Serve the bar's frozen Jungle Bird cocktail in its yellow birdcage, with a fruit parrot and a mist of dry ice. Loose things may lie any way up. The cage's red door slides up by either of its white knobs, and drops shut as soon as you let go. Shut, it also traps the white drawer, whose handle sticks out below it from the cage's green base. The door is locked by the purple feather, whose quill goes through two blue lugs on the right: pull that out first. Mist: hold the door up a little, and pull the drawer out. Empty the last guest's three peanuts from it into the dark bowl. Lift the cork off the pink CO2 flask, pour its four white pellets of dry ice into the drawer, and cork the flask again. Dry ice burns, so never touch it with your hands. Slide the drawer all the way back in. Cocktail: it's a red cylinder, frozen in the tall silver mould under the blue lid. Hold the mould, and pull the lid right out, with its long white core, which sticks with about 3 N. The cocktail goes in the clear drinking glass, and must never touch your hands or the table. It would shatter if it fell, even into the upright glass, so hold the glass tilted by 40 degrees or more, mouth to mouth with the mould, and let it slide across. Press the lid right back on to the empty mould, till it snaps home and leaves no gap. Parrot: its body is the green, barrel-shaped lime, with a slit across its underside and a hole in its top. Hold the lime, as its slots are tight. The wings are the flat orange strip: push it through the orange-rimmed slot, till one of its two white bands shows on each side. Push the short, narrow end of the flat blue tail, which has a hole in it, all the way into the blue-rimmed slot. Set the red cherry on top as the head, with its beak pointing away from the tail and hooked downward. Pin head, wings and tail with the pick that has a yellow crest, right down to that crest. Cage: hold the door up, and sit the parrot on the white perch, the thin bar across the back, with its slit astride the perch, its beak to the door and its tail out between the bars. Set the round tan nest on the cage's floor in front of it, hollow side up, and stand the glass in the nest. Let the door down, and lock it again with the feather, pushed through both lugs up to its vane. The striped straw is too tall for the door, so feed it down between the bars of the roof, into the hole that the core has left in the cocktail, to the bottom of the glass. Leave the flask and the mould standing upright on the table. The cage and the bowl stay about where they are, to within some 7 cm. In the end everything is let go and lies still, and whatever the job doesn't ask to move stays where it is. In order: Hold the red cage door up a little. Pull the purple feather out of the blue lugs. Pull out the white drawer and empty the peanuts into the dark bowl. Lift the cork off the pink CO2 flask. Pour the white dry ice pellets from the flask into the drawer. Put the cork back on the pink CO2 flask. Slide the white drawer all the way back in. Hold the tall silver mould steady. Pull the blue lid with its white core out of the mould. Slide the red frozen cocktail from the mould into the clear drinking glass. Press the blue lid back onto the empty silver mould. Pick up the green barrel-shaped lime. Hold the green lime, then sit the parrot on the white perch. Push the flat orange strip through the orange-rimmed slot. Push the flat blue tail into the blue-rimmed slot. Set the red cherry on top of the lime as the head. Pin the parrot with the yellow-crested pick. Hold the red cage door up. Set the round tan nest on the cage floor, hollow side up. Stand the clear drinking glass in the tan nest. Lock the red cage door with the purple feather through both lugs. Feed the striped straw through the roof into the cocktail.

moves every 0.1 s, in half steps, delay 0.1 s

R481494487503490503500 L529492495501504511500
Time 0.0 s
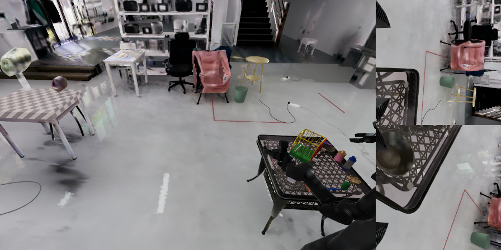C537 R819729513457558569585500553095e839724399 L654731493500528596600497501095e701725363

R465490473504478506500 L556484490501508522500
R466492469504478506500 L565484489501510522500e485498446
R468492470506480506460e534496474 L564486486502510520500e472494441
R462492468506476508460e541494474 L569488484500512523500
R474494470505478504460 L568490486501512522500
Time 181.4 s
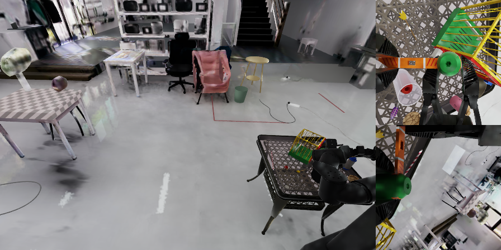C537 R726718464412530536511440579035e859715414 L724726442540577550591475466015e644662353

L505510498
L504506495
L503502497
L503502497
L503502499
L501502498
L501504498
L501504498
L503502499
L503502499
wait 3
L503494510
L504484520
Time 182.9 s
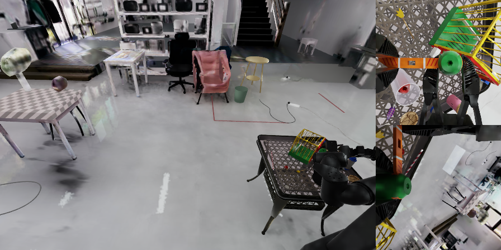C537 R727719464412531536511440579035e859715414 L725727442541575552591474466015e644661351

L502476530503498499490
R499498497 L503470535
L505472534
L505472535500498500490
L504472531
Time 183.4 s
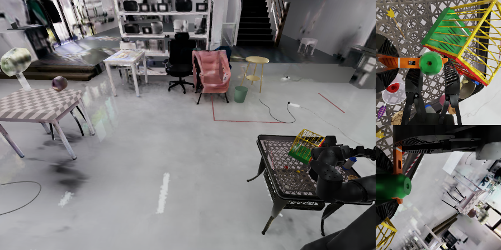C537 R727719464412531536511439579035e859715414 L726722448540575552591474468015e644664357

L503472533
L503482522
L501492509
hold
hold
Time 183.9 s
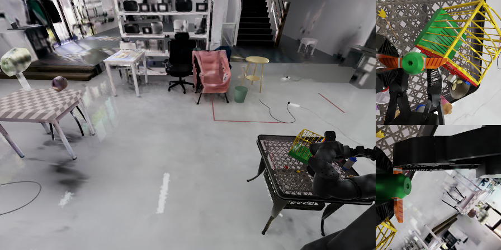C537 R727719464412531536511440579035e859715414 L726719453540575553591474468015e645666362

L499496504501502503490
L498494506502504505490
L500494506502504505490
L501496504
hold
hold
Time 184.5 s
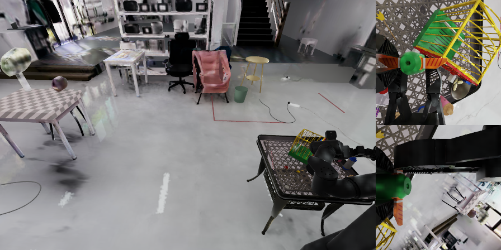C537 R727719464412531536511440579035e859715414 L726718454539576553591477466015e645666364

hold
L500498500501500498518
L500498500501500498518
L500500500500498500515
L498502499500498500506
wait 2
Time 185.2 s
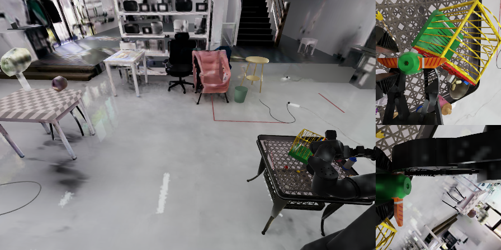C537 R727719464412531536511440579035e859715414 L726718454539575553591476466032e644665362

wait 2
L489478482
L478456467
L476458477
R529498502502514507490 L494484487501516504500
R558494503503528516490 L506500489498532506500
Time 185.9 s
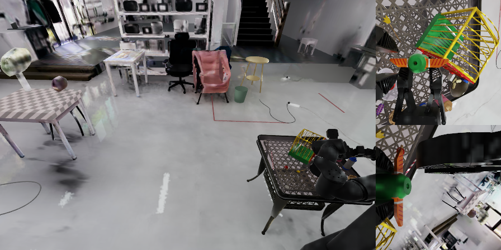C537 R728718465412529538514439578035e860715412 L723712448541575552590476464032e644661358

R569504496502530518490 L503502499500536506500
R569508496502532518490 L502502501500536506500
R571518497500532517490 L505502498497534508500
R571524497500532517490 L505502498497534508500
R568536498501532515490 L504502499500534506500
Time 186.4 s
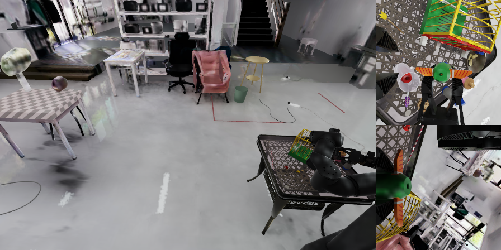C537 R745718466424513564546442567035e869713394 L725714446551579534575479437032e644663366

R566544498501530515490 L505502498501532504500
R541532497499518508490 L504500499499520502500
R539536499499516508490e497496459 L503502499499520504500
R552536503502524513490e493498453 L503504497500528506500
R547548499499522508490 L506502496499522504500
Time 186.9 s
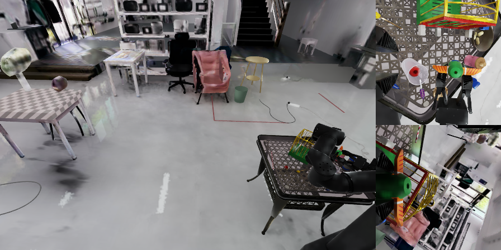C537 R759725466439502579567448553035e872711380 L726715445555581520557481420032e646664373

R540544499501520509490 L507504492499522504500
R548548502502522511490 L505506493500526506500
R544550500499520510490 L508504494501524504500
R523528500499510504490 L508504494501526504500
R507508498 L507506492499534504500
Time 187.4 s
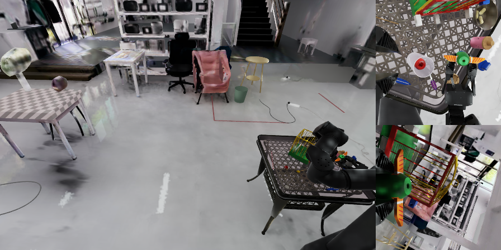C537 R770736466455496589580455539035e869711374 L727716443554584507538483409032e647664378

L510508491500538506500
L506510494500536506500
L507510492500536506507
L505510493502534507507
L506510494502536505505
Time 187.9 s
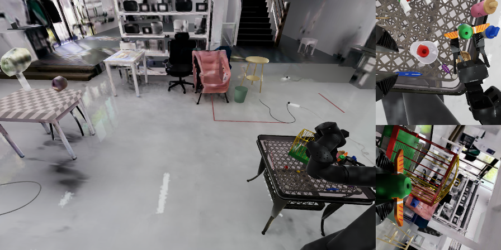C537 R770736466455496589581455538035e869711373 L729718440549586489506484401035e648662384

L506510496502536505500
L506512496502534507500
L506510494502536505500
L506510494502536505500
L504512495504534506500
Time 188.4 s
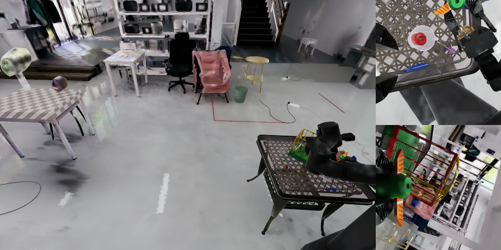C537 R770736466455496589580455538035e869711373 L731721438539589476473486405038e651661390

L506512496504536506500e513512524
L506512496504536506500e515512524
L508512494504532501500
L504512495503528503500
L503508499501522503500
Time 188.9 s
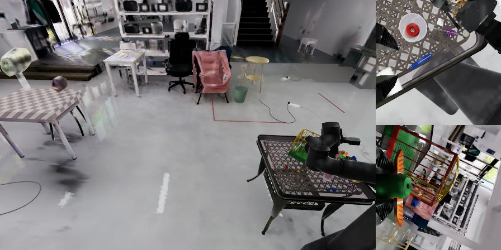C537 R770736466455496589580455538035e869711373 L732724436526592469445488417038e654662395

L505508498502522501500
L503508499504524501500
L503508497503522503500e511484518
L502504501501512503500e506482513
L501500504
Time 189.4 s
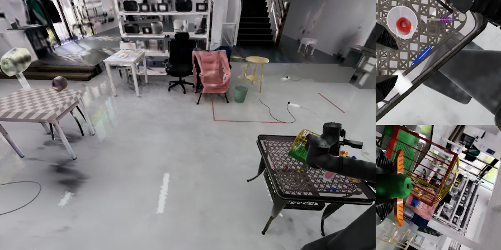C537 R770736466455496589580455538035e869711373 L733726435518592466429488430038e657662399

hold
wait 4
L503506499504514499500
L504510495506530502500
L505514491506538502500
L506514494506538502500
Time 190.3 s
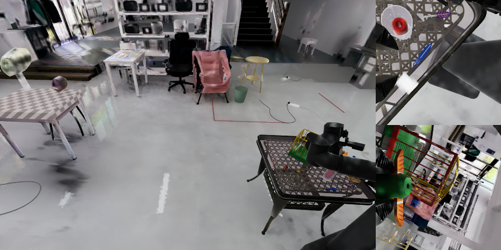C537 R770736466455496589580455538035e869711373 L734728434511594468417491444038e659661403

L505516493504536501500e519484526
L505516491504536501500e519480526
L502514494506536502500
L506516494506536500500
L505516493506536500500
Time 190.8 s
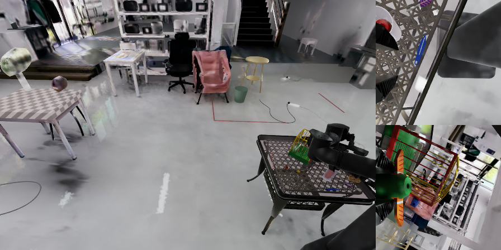C537 R770736466455496589580455538035e869711373 L736731433500596471404492475038e664659409

L505516491506536500500e520488522
L505518491504536499500e520484522
L504516495506536500500
L506516496507536498500
L507516492505536498500
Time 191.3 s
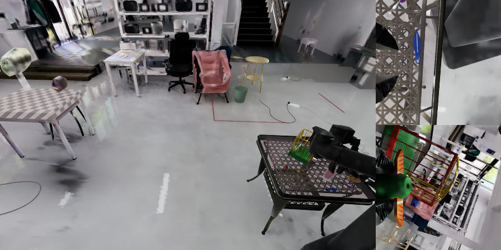C537 R770736466455496589580455538035e869711373 L737735431493597477400493505038e668658413

L507518492503536497500
L508520490503536497500e521496518
L508520490503536497500e521496518
L506518494505538498500
L508518494504536495500
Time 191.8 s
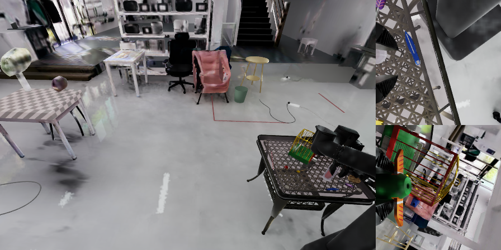C537 R770736466455496589580455538035e869711373 L739740429489598486409495541038e674659418

L510520491502536494500
L509520493504536495500
L510518491504536495500
L510518491502536494500
L510520489500538494500
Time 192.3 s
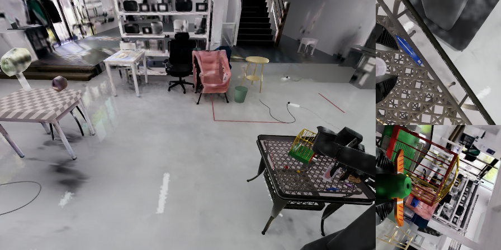C537 R770736466455496589580455538035e869711373 L741744428489599493425497567038e678662420

L510520491500536494500
L511520491500536494500
L511520491501536492500
L512522489501536492500
L513522487500536494500
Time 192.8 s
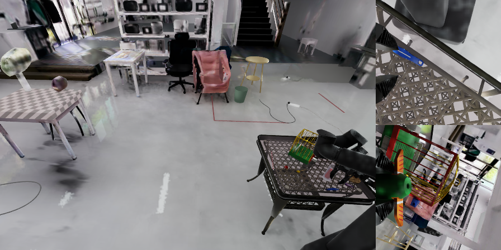C537 R770736466455496589580455538035e869711373 L743750426493600497452499588038e682668421

L515520486500536494500
L513518487501534492500e510526497
L512516489500528494500e503496503
L509508493499524496500
L506508496501524496500
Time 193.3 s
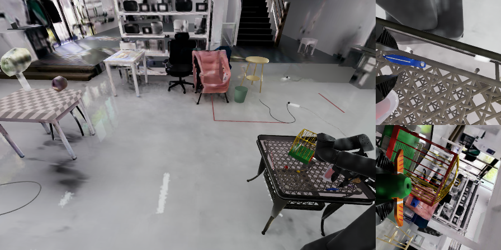C537 R770736466455496589580455538035e869711373 L745755424497600499479501598038e685674421

L506510496502524494500
L505510493502524494500
L500504494501516498500e494476504
L499500496500506500500e500478506
L499498504
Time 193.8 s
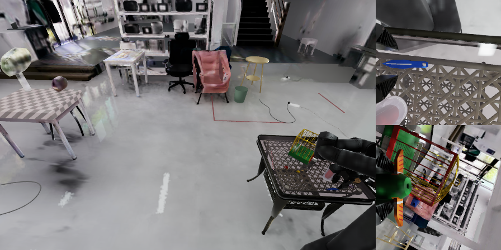C537 R770736466455496589580455538035e869711373 L746757423500600500497500600038e684671422

hold
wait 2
L502518501
L502532501
L501536492e503490503
L500530494e505476510
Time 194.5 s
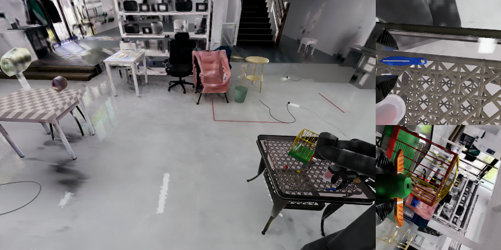C537 R770736466455496589580455538035e869711373 L747761423501600500497500600038e685671422

L492520504
L495516502
L499514502e507478509
L501514498e509472511
L494514504
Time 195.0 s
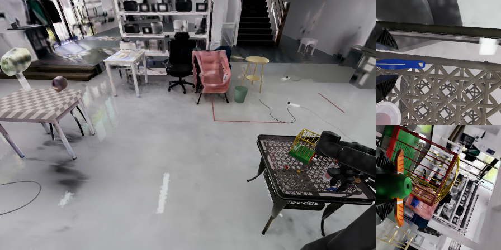C537 R770736466455496589580455538035e869711373 L747766423501600500497500600038e686667424

L497516501
L500510500
L501506496500500500462e503490503
L501504498500500500462e503488503
L497500503502500501473
